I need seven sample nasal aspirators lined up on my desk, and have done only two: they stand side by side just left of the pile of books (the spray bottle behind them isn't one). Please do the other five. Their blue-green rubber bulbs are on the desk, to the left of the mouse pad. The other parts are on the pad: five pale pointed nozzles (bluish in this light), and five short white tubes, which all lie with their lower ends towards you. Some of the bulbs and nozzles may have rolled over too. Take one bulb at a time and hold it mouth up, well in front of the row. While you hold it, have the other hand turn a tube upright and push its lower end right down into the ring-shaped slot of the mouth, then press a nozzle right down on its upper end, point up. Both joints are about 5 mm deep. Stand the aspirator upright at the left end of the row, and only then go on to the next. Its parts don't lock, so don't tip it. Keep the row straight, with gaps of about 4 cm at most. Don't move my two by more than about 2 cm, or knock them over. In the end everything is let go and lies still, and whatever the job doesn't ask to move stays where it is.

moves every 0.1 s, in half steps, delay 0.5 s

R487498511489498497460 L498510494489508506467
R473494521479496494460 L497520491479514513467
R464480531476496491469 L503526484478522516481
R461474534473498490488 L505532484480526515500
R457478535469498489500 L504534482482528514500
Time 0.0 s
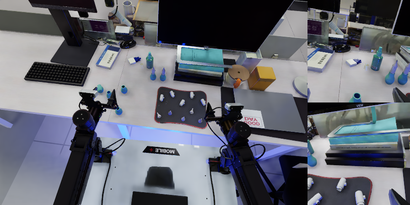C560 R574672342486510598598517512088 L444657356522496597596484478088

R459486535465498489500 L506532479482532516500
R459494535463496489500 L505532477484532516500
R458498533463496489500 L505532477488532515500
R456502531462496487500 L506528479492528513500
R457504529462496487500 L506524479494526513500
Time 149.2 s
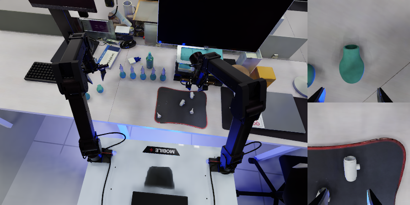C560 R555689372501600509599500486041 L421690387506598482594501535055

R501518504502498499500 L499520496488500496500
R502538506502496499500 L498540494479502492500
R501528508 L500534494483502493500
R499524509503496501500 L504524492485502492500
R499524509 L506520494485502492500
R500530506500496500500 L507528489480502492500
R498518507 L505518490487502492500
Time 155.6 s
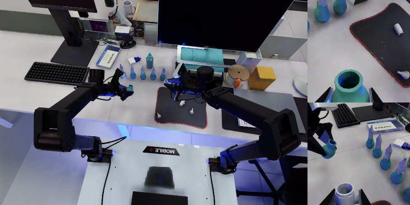C560 R513659363413529539541503591023 L474678366577553536556470423038

R470476487524482515490 L536470488527516485490
R473478488523482513490 L526474489523514486490
R473482490523482513490 L522480491520512489490
R475488489521482512490 L522482489518512490490
R482488491516488510490 L516484491514510491490
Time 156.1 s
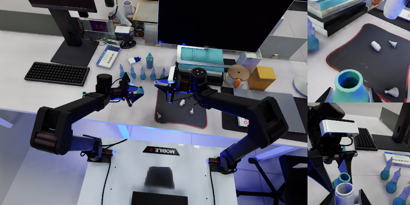C560 R501655360403510522520486597023 L487672362589531532538487408038

R487488492513490508490 L512486492510508492490
R485490492514488510490 L511486494509508495490
R484492490516488510490 L510486492509508495490
R489492493511492507490 L508488493509506495490
R492490494508492506490 L507488496509506495490
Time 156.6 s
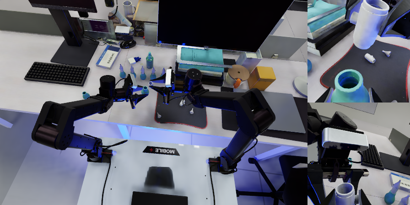C560 R495654358400499509509473596023 L492669360594520529530497405038

R490492495508492506490 L507490496507504496490
R492494496508494504490 L506490494505504496490
R494492496506496504490 L504490494505504496490
R497492497 L501492497506502498490
R497492497 L501492497506504498490
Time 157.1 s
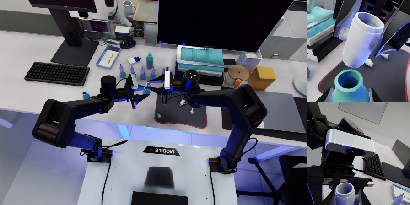C560 R492654358400493502504466594023 L494668359595517527527499404038

R497492497 L503494495505504496490
R499492496 L503492495
R499492498 L503492497
R499492498 L503492495
R499492498 L503492495
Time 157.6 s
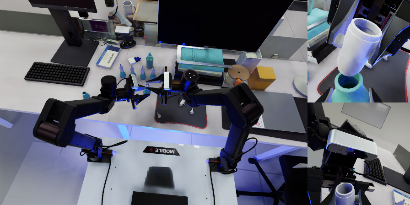C560 R491655357400492498502463593023 L494668359595517526527500404038

R499492498 L503492495
R499492498 L503492495
R497494499 L503492495
R497496499 L503492495
L503492495
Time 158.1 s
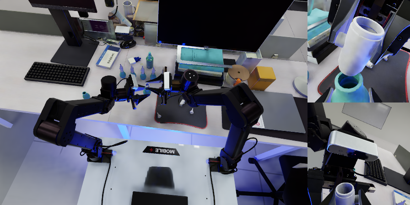C560 R491654357400491498501463593023 L494668359595516526526500404038

L501494497
L501496497
hold
hold
R500504500501502497490
R497510499505502496490
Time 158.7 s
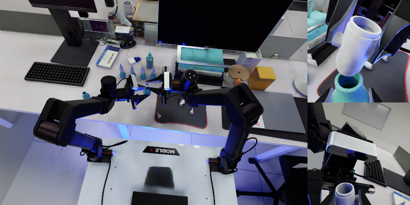C560 R491654357400491498501462593023 L495667359596515525525501403038

R497510499505502496490
R500508500
R501508502
R501506502
R501506502
R501506502
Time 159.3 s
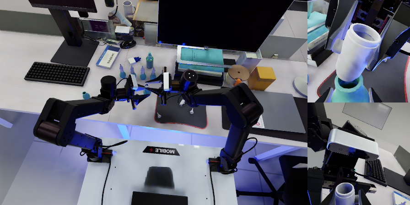C560 R491655357400492497501461592023 L495667359596515525525502403038

R501504502
R501504502
R501506502
R501504502
R501504502
R501504502
R501504502
R501506502
R501504502
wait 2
R500504500
R500506500
R500506500
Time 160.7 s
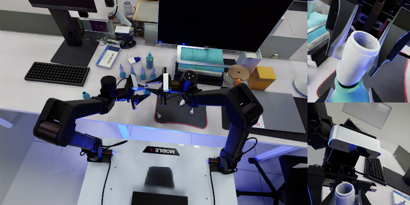C560 R491655357400492498501460592023 L495667358596514525525502403038

R500504500
R501504497
R501504496
R500504494
R499504492
R499506492
R499508492
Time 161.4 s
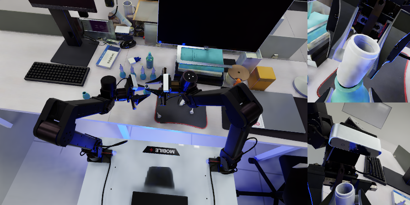C560 R491656357400492498501460592023 L495667358596514525525502403038

R501508497485496499490
R501508502470494499490
R499508504460494499490
R500510506455494498490
R500510506454494496490
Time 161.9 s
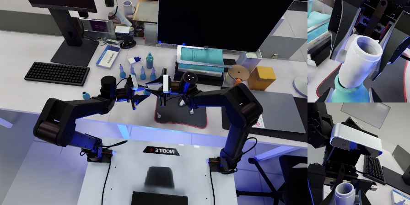C560 R491656356400492499502459591023 L495667358596515525525501403038

R500512506454494496490
R499514504468494498490
R501516502482496497490
R501516502492498496490
R501516502494498496490
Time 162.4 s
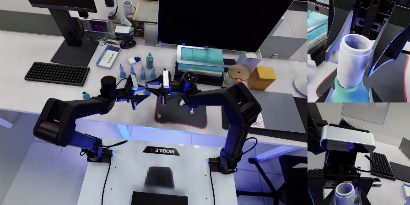C560 R491657357400491499501480598023 L495667358596515525525501403038

R501510502494498496490
R501504502492498496490
R501504502492500496490
R500506500495500497490
R501506502
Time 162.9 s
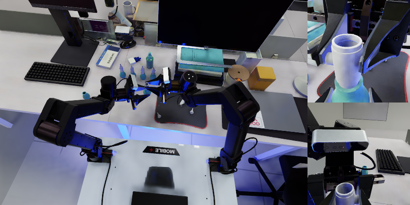C560 R491657358400491499499494600023 L494667359596515525525501403038

R501506502
R502506499
R502506499
R501506502
R501506502
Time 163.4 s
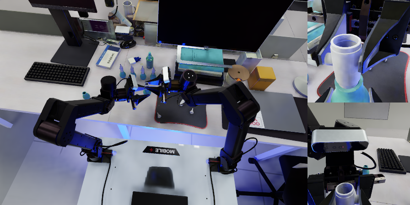C560 R490657358400491498498495600023 L495667359596515525525502403038

R501506502
R501506502
R500506500
R500506500
R501506502
R500500500
R502494499
R502488499508502499490
R502484499523502499490
R502484499532504500490 L499504503
R503484497536504501490 L499506503
R505482496539504502490 L497506503
R506484494539502502490 L497508503497496503490
R506490492530502503490 L497508505497496503490
R506492492524502503490 L497510505495494504490
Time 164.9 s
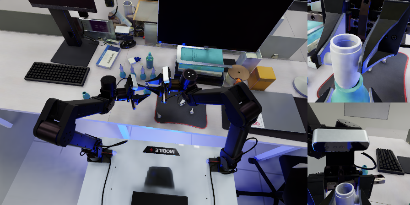C560 R491656358400493498499490599023 L495666358596514524524503403038

R504490494518500503490 L497510505495494504490
R503488497514500504490 L496512506495494504490
R503490497509500503490 L494512506497494503490
R501490497507500502490 L496512506497494503490
R501492497 L496512506497494503490
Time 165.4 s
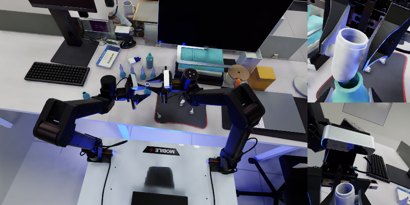C560 R491654357400493498500467594023 L495666358596513523523503403038

R501492497 L496512506497494503490
R501490497 L496512506497494503490
R501490497 L496512506495494504490
R501490497 L496508506
R501490497 L497506503
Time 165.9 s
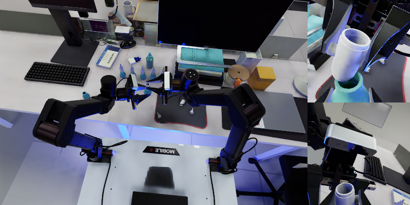C560 R492654357400493498501462592023 L495666358596513523523503403038

R501490497 L497504503
R501494497 L497504503
L497504503
L497504503
L497504503
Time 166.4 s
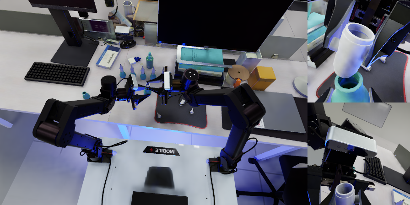C560 R492654357400493498501461592023 L495667358596514525525502403038

L499504503
L499504503
hold
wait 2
R497504499
R493510498499500498490
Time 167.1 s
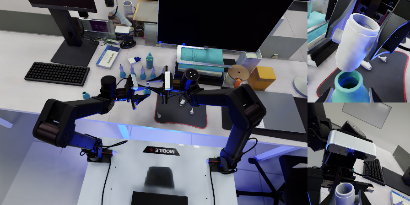C560 R492653357400492498501460592023 L495667358596515525525501403038

R491514497
R492516501
R495518504
R497512505
R499508503
R499506503
R499506503
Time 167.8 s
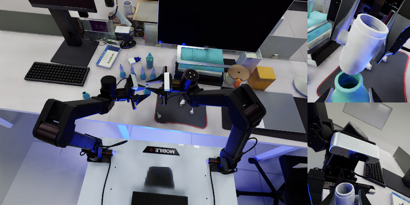C560 R491653356400492497500459591023 L495667358596515525525501403038

R499506503
R499506504
R497504505
R497504503
R497506503
R497506505
R499504504
R499504504
R497504505
R499504504
R499504504
R497504505
R497502505
R497504505
R497508505
R497506505
R497506505
R497504505
R497504505
R497504505
R497504505
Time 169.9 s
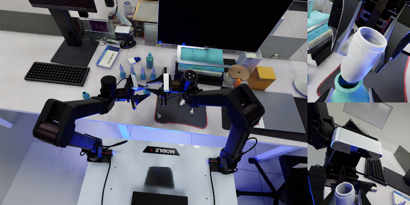C560 R491655356400493497500460592023 L495667359596515525526501403038

R497504505
R499504504
hold
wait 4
R501502502
R502504499
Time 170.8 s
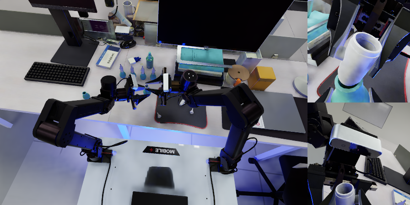C560 R491656356400493498501460592023 L495667359596515525526501403038

R502504499
R501502497
R501504496
R500504494
R501504491
R501506491
R499506492
R499504496485496499490
R500506500470494499490
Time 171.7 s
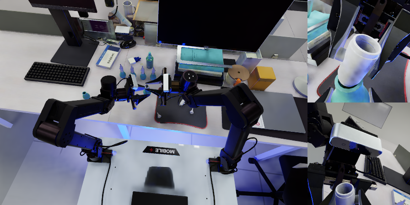C560 R491656357400493498501460592023 L495667358595515525526501403038

R501506502460494499490
R501506502458494499490
R499506504455494498490
R499506504455494498490
R501508502472494499490
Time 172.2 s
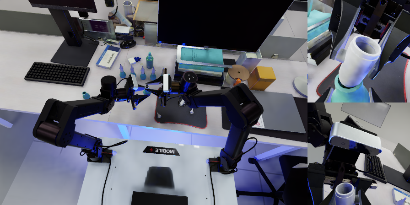C560 R491657357400493499502464593023 L495667358595516525526501403038

R500510500487496500490
R500508500
R503508501
R502502499
R501496497
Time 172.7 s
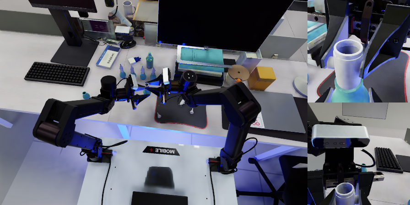C560 R491658358400493499500494600023 L495667359595515526526501403038

hold
hold
hold
hold
hold
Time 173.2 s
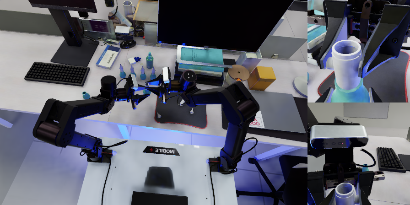C560 R491658358400492498499496600023 L494667359595515526526501403038

hold
hold
R500498500500500500516
R500498500500500500516
R500498500500500500512
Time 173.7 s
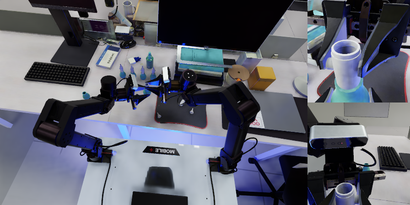C560 R491658358400493498498498600023 L494667359595515525526501403038

hold
hold
hold
hold
R523502499
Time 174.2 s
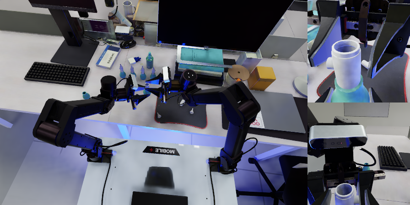C560 R491658358400493498498498600037 L495667358596515525525501403038

R546504500
R549506501492506494500
R540504499484512489500
R531508498475518483500
R529516505470522478500
R529522505469524477500
R530528503469524477500
R532530500467524477500
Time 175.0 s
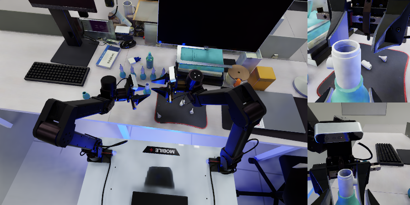C560 R498658358400495501501502600037 L495667358596515525525501403038

R532530500468524479500
R534530499468524479500
R534530499467524477500
R533532498467524477500
R533530498468524479500
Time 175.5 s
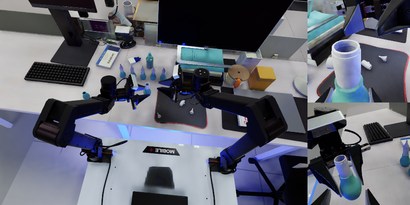C560 R506659358402513518520522595037 L495667358596515525525501403038

R533530498468522479500
R533528498468522479500
R535528497468524479500
R536530494468524479500
R536532494468524479500
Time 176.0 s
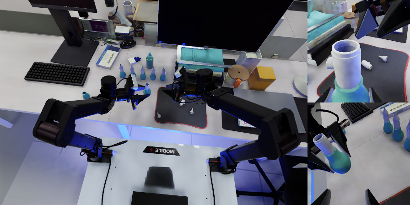C560 R514664357411535530543539582037 L495667358596515525526501403038

R534532495468524479500
R535530493468524479500
R535532493468522479500
R535536493467522477500
R535536493467522477500
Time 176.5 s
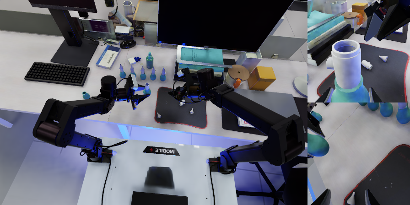C560 R522669355425557534564548561037 L495667359596515525526501403038

R537534490467524477500
R537534490468524479500
R537532490468524479500
R537532490468524479500
R538532487467524477500
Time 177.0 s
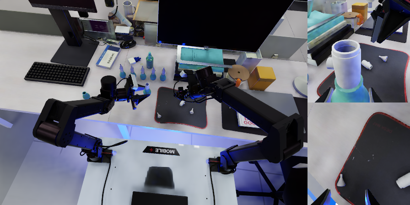C560 R530674354442576530581547536037 L495667359596515525526501403038

R538532487465524478500
R538532487465524478500
R538530487467522477500
R537530486467522477500
R535528484468522479500
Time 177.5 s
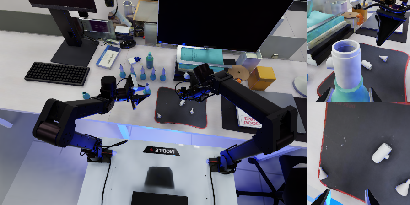C560 R538679352461590519592538508037 L495667359596515525526501403038

R525520487479516486500
R522514489481512487500
R520514491481512487500
R522516489481510487500
R519514487482510489500
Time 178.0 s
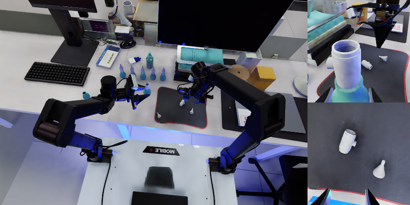C560 R545685351479598501596521484037 L495667359596515525526501403038

R514510491489506493500
R514510491489506491500
R514510491486508490500
R514512491484508490500
R511508490489504493500
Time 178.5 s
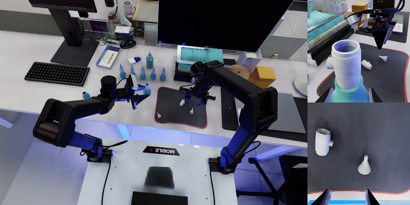C560 R549687350487599490595510472037 L495667359595515525526501403038

R510506491492502494500
R508504493494500496500
R504504494495500497500
R504506492
R504506492
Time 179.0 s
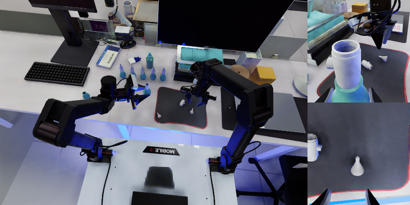C560 R551688350491598484594503466037 L495667359595515525526501403038

R504506492
R504506494
R504506492
R504504492
R503502495
R503502495
R503502495
R503502495
R503502495
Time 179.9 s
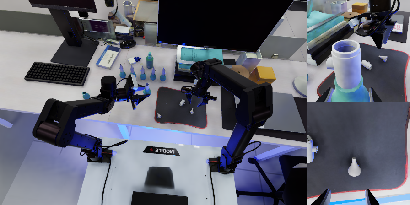C560 R552689349492598482594502465037 L495667359595515525526501403038

R503502497
R501502497
R501502497
R501502497
hold
R501502497
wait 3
R500520494
R499538492
R498528494
R497526499
R497528497
R496530495
R497520497
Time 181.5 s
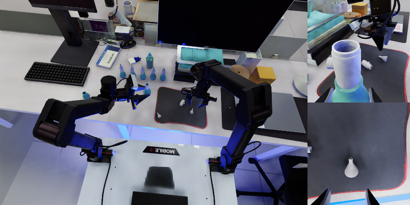C560 R552691348493598481594500465037 L495667359595515525526501403038

R497516499
R497516499
R497518499
R497516499
R497514499
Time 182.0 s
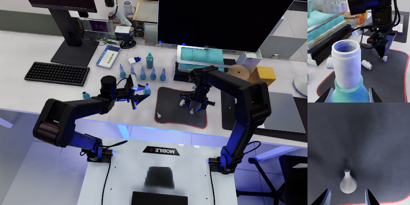C560 R552698346493598481594500465037 L495667359595515525526501403038

R497514497
R497510497
R497508499
R500504500
hold
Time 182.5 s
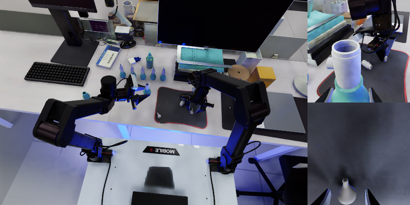C560 R552701346493598481594500465037 L495667359595515525526501403038

hold
hold
R500502500500500500462
R500502500500500500462
R500502500500500500478
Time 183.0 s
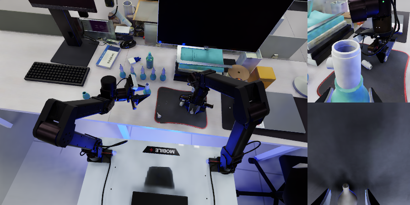C560 R552703346493598481594500465037 L495667359595515525526501403038

R500500500500500500481
R500500500500500500481
R500500500500500500481
R498486501509492510490
R494472502520484517490
R489460506526478523490
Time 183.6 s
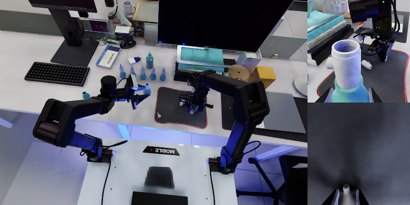C560 R552703346493598481594500465020 L495667359595515525526501403038

R484460509530476526490
R480460509530476526490
R476456510530476526490
R473454513530474526490
R470454512530474526490
R468454513530474526490
R466452511530474526490
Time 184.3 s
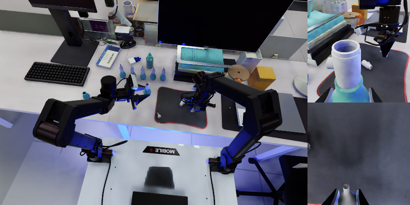C560 R551697345481598495596517479020 L495667359595515525526501403038

R462450513530476526490
R460448513530476526490
R457448516532474527490
R454448515532474527490
R454446513532474527490
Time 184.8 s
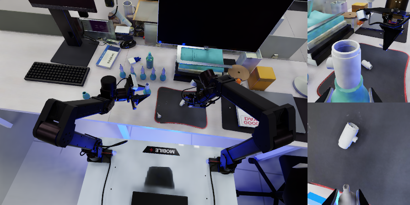C560 R546687347462592512593538502020 L495667359595515525526501403038

R452444514532474527490
R452444514532474527490
R451446512532474527490
R449446511532472527490
R449444511534472527490
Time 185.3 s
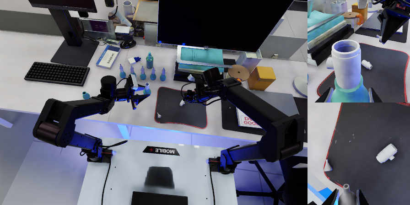C560 R538677350443579522582551527020 L495667359595515525526501403038

R449444511534474527490
R449448511532474527490
R450450508532474527490
R450450508535472529490
R451452506535472529490
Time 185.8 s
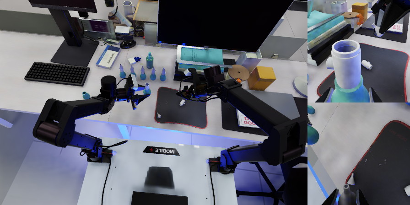C560 R529668353425561526564556552020 L495667359595515525526501403038

R451454506534474527490
R453454503534474527490
R454456502535474529490
R456460500535474529490
R457462497534474527490
